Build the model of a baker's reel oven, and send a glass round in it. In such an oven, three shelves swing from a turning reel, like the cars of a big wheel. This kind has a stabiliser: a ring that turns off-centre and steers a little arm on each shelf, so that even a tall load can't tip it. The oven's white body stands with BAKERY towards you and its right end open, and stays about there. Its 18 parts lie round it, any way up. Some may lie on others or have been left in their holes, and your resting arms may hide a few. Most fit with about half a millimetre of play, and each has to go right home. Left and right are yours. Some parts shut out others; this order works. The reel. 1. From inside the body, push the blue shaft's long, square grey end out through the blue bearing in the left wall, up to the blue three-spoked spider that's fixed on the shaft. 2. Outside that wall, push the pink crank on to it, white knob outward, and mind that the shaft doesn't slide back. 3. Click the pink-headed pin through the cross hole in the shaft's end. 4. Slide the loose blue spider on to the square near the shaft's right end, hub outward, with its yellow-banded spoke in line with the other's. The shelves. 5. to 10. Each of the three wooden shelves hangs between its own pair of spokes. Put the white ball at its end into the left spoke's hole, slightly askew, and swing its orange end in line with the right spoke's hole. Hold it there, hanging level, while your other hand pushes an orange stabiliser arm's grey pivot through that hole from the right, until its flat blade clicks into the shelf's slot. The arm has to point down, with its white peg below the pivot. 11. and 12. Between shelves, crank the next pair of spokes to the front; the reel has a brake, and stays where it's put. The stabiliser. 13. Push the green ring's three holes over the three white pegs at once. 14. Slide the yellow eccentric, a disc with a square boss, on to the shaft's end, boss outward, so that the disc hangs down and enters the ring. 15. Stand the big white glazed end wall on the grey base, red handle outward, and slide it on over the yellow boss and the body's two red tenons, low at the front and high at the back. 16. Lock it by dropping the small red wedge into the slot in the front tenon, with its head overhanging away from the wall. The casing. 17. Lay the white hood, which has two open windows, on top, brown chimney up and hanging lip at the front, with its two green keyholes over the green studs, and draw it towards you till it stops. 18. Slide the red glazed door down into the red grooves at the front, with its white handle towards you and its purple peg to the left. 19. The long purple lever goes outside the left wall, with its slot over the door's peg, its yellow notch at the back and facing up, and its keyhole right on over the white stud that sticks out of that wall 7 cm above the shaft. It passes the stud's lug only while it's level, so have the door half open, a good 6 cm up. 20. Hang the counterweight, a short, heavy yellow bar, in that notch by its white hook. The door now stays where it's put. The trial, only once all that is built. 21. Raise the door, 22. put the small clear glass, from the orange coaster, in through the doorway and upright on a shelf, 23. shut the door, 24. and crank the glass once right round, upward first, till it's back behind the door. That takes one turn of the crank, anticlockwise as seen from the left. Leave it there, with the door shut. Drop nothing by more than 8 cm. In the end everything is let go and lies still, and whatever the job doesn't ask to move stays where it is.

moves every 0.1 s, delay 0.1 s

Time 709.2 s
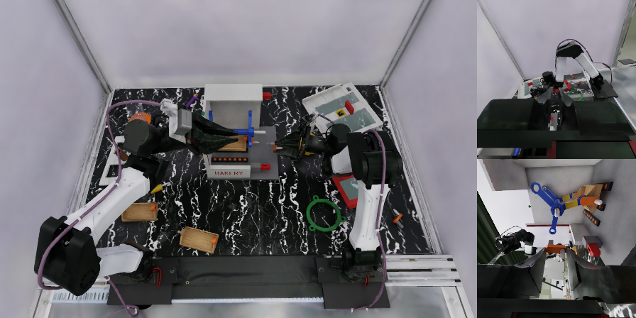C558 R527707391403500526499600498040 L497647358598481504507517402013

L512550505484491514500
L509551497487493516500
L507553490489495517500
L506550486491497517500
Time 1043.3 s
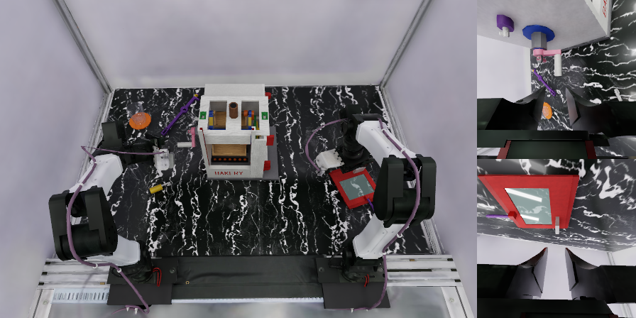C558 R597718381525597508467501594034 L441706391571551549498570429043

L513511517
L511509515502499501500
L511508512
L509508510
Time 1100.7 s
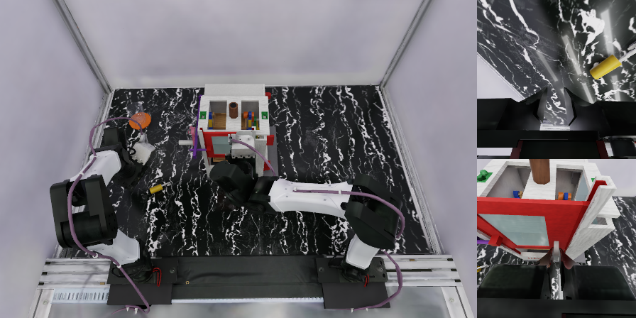C558 R500694375502526597600495499010 L403730367493596527585520451035

L517499477490523508500
L519501475490522507500
L519502474490519506500
L518502474491517505500
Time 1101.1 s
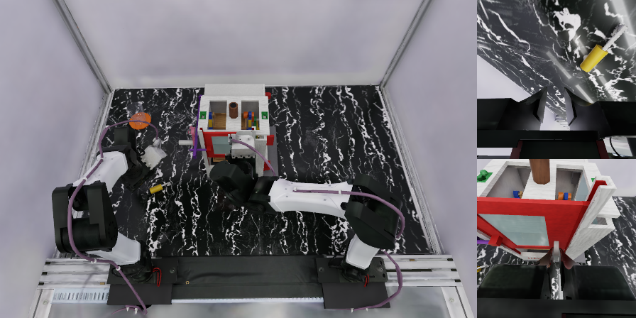C558 R500694375502526597600495499010 L407727366490596526569525433035

L518501476492516505500
L517500477493515505500
L517500478494515505500
L516501479494513504500
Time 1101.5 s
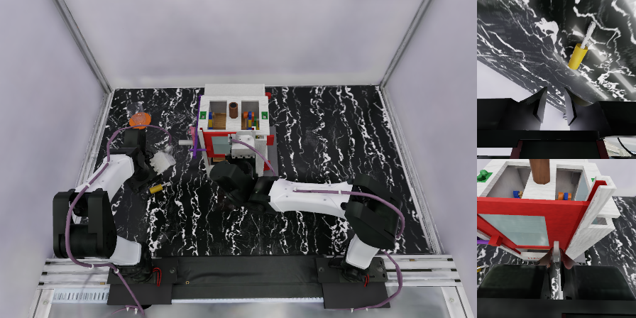C558 R500694375502526597600495499010 L412726365489596526556527422035

L513502479494511503500
L509504480494507502500
L508505480494506502500
L508504480494506502500
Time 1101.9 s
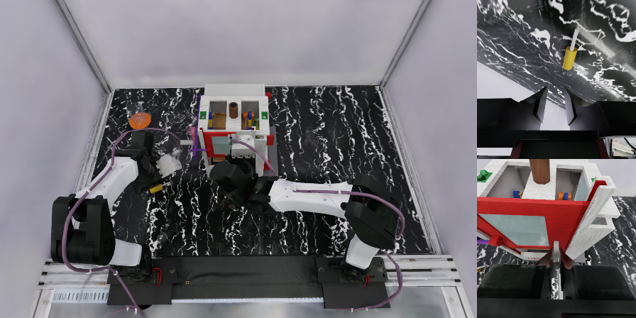C558 R500694375502526597600495499010 L416724365489596527547529417035

L510504480494507502500
L510504480494508502500
L507505480494506501500
L504506480494503501500
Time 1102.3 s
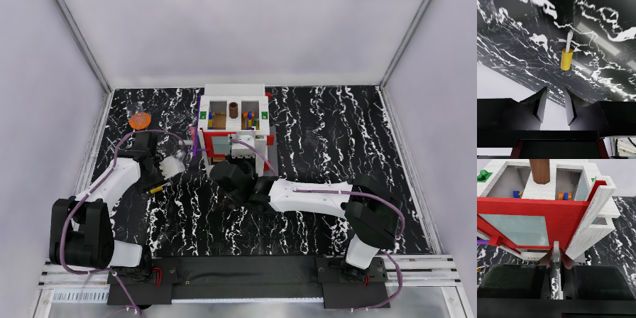C558 R500694375502526597600495499010 L418723365489595528541530414035

L502507480494502501500
L502508481494501501500
L502508481494501500500
L502508481494501500500
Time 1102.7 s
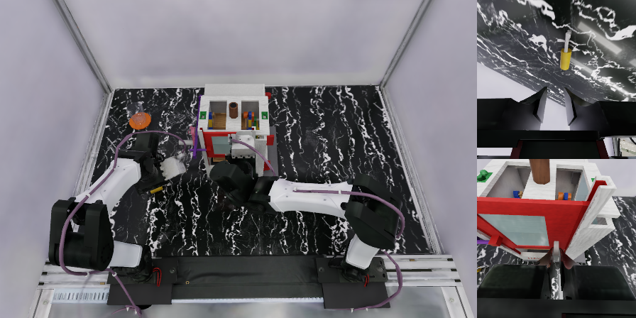C558 R500694375502526597600495499010 L418723364489595528539530413035

L502507483495500500500
L502504489497500500500
L502502495
hold
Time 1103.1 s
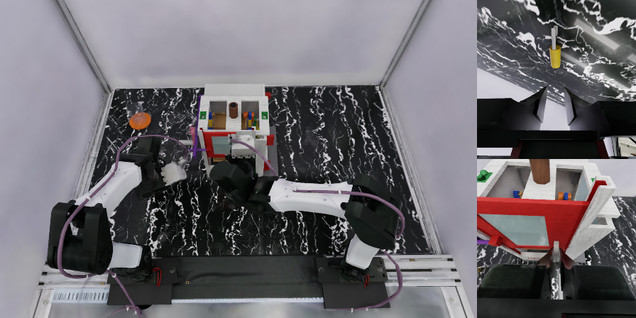C558 R500694375502526597600495499010 L419724360489597524538526411035

hold
hold
hold
L501503498493499499500
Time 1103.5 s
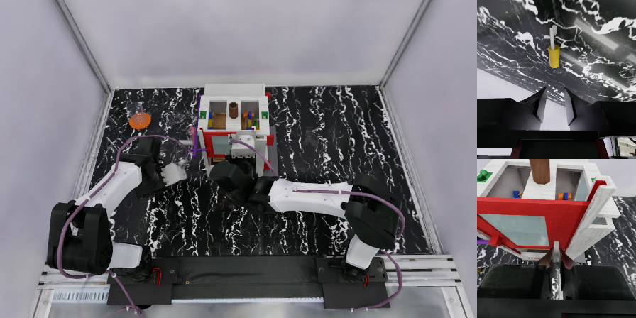C558 R500694375502526597600495499010 L419724359489597523538526411035

L501505495486499498500
L502508499483499497500
L503508507483498497500
L505511516489498497500
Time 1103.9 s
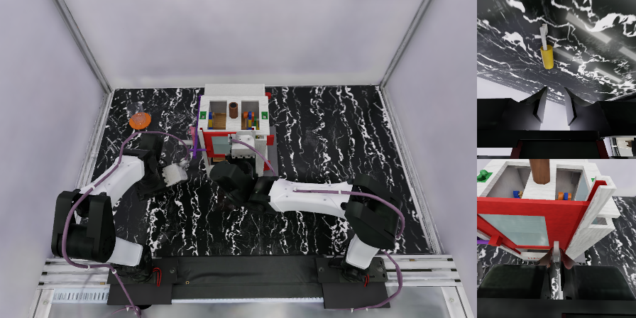C558 R500694375502526597600495499010 L419727358488599512539515409035

L505513520493497497500
L504510517497498497500
L505510516500498497500
L506509517503499497500
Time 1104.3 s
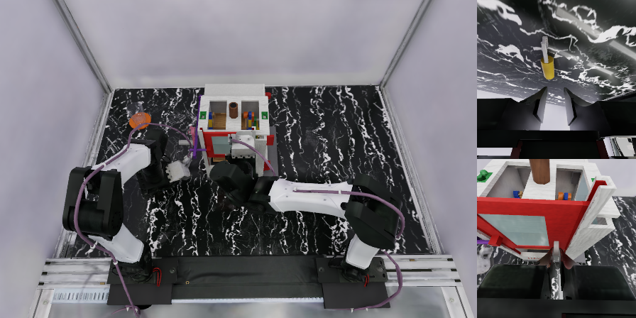C558 R500694375502526597600495499010 L420731361488599501540506408035

L507510519504499498500
L507511518504499498500
L507511516503499498500
L506507514503500498500
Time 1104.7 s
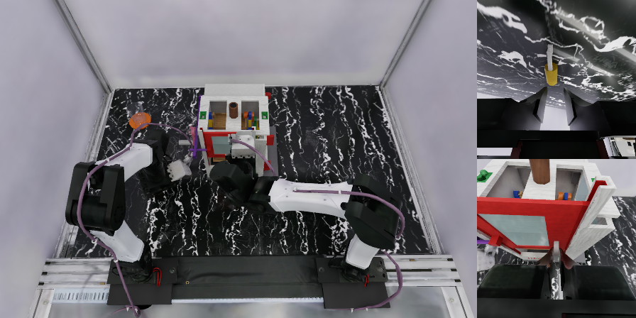C558 R500694375502526597600495499010 L421734363489599502541507409035

L506507511
L506508509
L507510507500501499500
L506511506
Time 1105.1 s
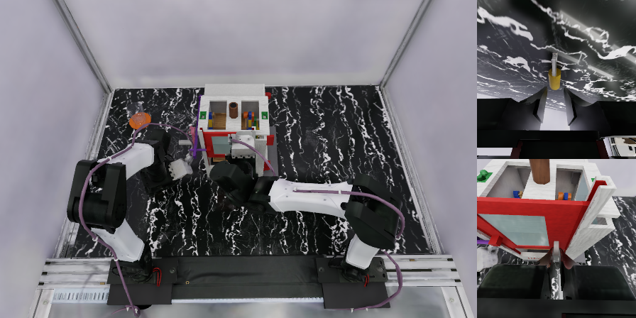C558 R500694375502526597600495499010 L422735365489599504541509409035

L505510504
L503506504
L503504504
L502504504
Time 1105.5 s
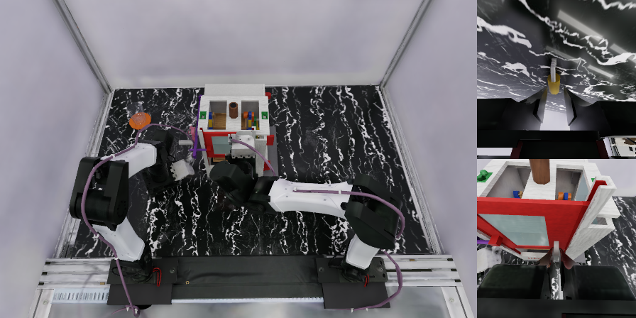C558 R500694375502526597600495499010 L423737365489599503541508409035

L502504504
L502504503
L502502503
L502500503
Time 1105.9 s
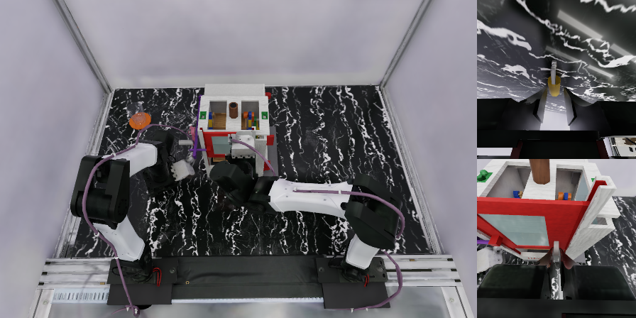C558 R500694375502526597600495499010 L423738365489599503541507409035

L502499502
L501499502
L501499502
L501499502
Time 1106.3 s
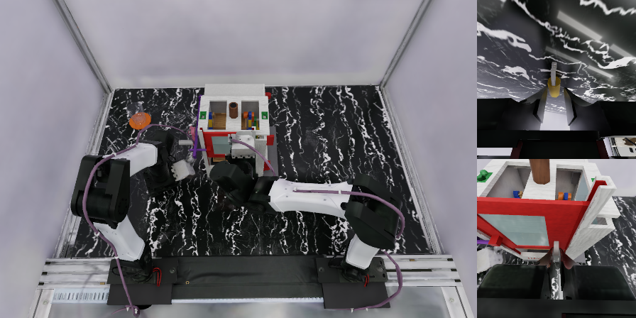C558 R500694375502526597600495499010 L423738365489599503541507409035

L500499502
L500499502
L500499502
L500499502
L500499502
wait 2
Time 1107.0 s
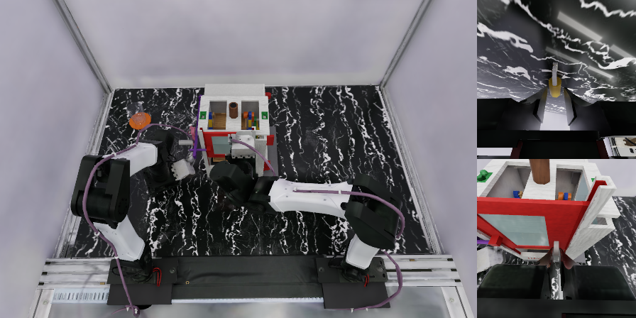C558 R500694375502526597600495499010 L423738366490599503541507409035

hold
L500500500500500500465
L500500500500500500465
L500500500500500500477
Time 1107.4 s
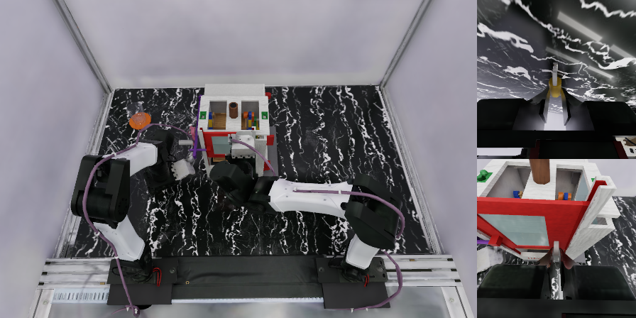C558 R500694375502526597600495499010 L423738366490599503541507409022

L500500500500500500481
L500500500500500500481
L500500500500500500481
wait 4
L491491488496503500490
L483483477492506501490
L478474474492506499490
